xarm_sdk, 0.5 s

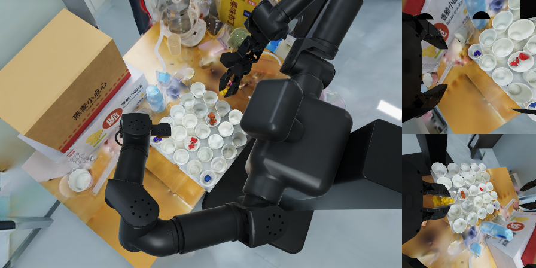R 241 -218 138, 15 48 -86, 83 -54 -16, 33. L 475 166 154, 27 16 -95, -50 86 0, 108. Camera 135 281 1184, 11 -26 -96, -91 -41 0
right.set_servo_cartesian([241.2, -217.7, 138.3, -169.8, -28.5, 51.8])
right.set_gripper_position(256)
left.set_servo_cartesian([474.8, 165.7, 154.0, 179.9, 18.1, -149.9])
left.set_gripper_position(850)

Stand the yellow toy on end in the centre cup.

right.set_servo_cartesian([250.3, -147.6, 143.0, -168.6, -38.0, 58.6])
right.set_gripper_position(0)
left.set_servo_cartesian([474.8, 165.6, 154.0, 179.9, 18.1, -149.9])
